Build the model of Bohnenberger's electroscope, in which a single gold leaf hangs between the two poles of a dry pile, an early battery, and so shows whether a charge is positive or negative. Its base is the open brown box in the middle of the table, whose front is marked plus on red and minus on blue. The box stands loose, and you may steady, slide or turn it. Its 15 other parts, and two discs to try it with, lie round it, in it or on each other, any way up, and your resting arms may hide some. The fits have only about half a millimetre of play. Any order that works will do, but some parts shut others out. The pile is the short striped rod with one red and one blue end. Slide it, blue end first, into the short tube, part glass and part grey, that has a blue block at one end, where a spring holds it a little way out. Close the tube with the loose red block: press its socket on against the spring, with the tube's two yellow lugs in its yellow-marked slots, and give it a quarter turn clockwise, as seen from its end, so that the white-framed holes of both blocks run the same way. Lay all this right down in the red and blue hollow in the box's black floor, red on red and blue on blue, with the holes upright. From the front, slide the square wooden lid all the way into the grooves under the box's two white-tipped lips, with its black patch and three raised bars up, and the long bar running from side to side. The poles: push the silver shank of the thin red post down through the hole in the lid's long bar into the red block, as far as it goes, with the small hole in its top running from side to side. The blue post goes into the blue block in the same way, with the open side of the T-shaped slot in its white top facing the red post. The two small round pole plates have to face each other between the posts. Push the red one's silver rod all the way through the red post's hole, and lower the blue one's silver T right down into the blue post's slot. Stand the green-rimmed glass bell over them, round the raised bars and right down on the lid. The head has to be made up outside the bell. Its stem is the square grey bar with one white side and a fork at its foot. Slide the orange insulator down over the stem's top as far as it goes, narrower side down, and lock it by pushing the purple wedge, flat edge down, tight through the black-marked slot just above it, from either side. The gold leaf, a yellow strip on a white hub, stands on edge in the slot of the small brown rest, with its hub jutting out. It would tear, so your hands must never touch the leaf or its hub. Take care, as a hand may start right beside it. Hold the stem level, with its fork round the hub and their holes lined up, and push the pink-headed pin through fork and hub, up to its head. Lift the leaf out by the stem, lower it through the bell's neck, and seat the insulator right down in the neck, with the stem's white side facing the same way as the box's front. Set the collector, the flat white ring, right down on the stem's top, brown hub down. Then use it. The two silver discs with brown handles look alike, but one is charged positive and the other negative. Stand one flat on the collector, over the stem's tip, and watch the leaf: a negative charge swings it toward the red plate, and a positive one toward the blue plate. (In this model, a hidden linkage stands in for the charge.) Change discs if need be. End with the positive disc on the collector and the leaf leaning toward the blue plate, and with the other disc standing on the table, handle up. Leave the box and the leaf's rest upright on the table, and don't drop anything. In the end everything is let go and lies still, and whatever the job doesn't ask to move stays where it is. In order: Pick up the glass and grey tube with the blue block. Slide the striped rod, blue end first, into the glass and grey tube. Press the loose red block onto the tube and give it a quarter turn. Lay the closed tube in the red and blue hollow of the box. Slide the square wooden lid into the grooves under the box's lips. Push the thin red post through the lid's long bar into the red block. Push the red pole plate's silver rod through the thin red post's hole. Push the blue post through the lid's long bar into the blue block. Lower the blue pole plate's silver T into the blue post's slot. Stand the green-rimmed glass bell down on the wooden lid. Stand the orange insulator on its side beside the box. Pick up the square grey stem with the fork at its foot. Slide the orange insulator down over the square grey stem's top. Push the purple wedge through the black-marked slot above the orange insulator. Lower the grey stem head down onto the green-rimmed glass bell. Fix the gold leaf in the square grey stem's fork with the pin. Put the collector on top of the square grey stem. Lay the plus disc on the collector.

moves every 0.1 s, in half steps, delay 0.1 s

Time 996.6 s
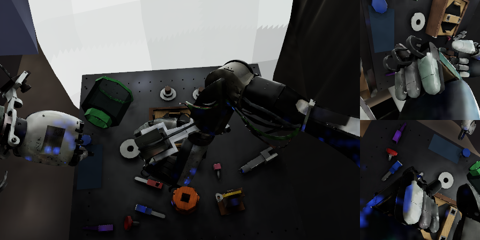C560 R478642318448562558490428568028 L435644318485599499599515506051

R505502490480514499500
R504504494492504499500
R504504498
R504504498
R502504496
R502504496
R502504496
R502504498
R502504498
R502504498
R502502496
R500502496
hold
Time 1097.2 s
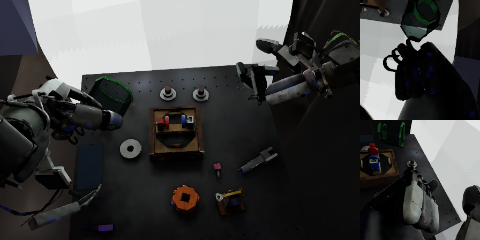C560 R537632369467541585565445552045 L459626327579539548439549562067

L434544531487470487508
L450536526491478491507
L464540527493484491505
L465548534493484489500
L463558537491482489500
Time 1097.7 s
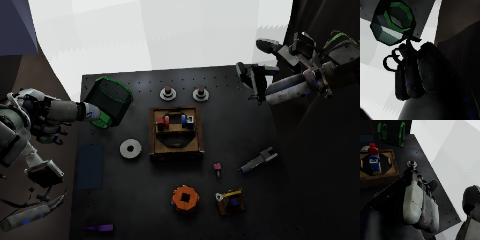C560 R537632369467541585565445552045 L446635333572535561434562543072

L472540526494488496500
L478536522494490496500
L482536525494488494500
L484536525496490494500
L485532519496492496500
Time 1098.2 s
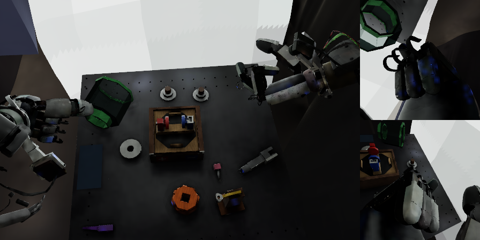C560 R537632369467541585565445552045 L439645340566534567434568531072

L491520513498494498500
L503516508
L512516503
L516516501
L514514501498502498500
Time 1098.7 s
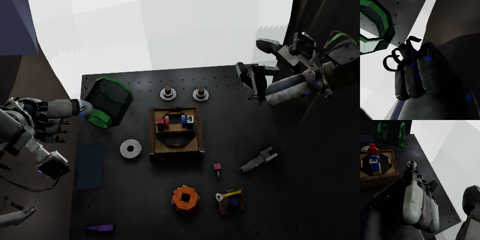C560 R537632369467541585565445552045 L439650342564534569434569528072

L514514501
L510514503
L510514501
L508508501
L504502500
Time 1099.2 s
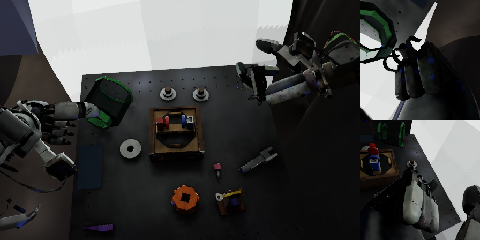C560 R537632369467541585565445552045 L441653342565534568434570527072

hold
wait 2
L514508503500498500500
L524518504
L530522500
L522518498
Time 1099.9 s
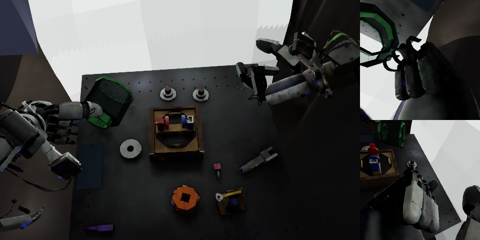C560 R537632369467541585565445552045 L443654343564533570434570527073

L516514497
L514514497
L518516495
L518518495498502500500
L518516497
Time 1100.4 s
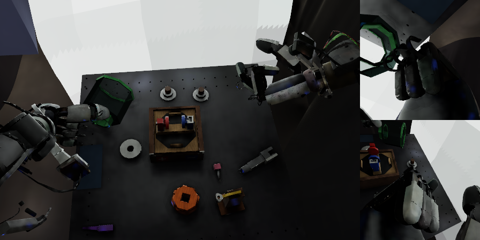C560 R537632369467541585565445552045 L446657343564533570434570527073

L510510497
L506504498500500500489
L502498500500500500489
L500498500500500500488
L500500500500500500491
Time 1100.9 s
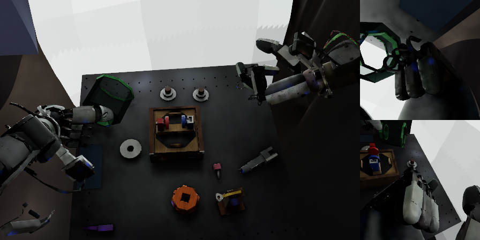C560 R537632369467541585565445552045 L448658343564532570435571527067

L498500498500500500495
hold
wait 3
L502500500500500500494
L500500500500500500494
hold
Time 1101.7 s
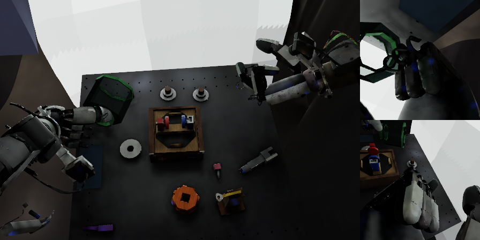C560 R537632369467541585565445552045 L448658343564533569435571527059

hold
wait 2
L500500500500500500494
L500500500500500500494
L500500500500500500495
L500500500500500500505
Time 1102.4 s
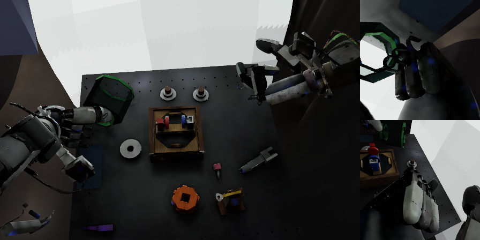C560 R537632369467541585565445552045 L448658343564533569435571527059

hold
L500500500500500500490
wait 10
L500484500
L498468500500502502490
L492456497504504504490
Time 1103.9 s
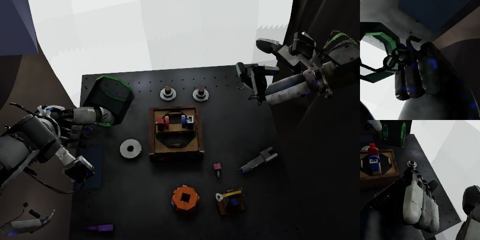C560 R537632369467541585565445552045 L448657342564534568434570527059

L488448499508506505490
L479450492509512509490
L471452488511514513490
L477468492509508509490
L488482499
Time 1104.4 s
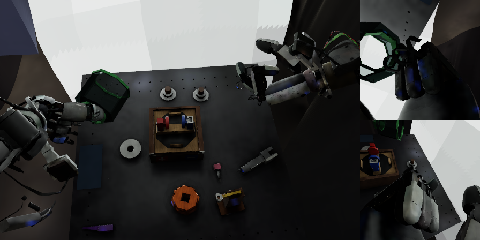C560 R537632369467541585565445552045 L444648340568537564431563537059

L498492502
L504494502
L504496502
L504496502
L504496502
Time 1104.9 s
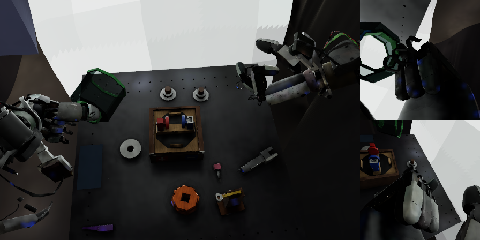C560 R537632369467541585565445552045 L443647340568536564431562538059

L504496502
L502496502
L502496502
L502496502
L502496502
L502496502
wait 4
L485490489505512508490
L472480478511522519490
L460474471512524523490
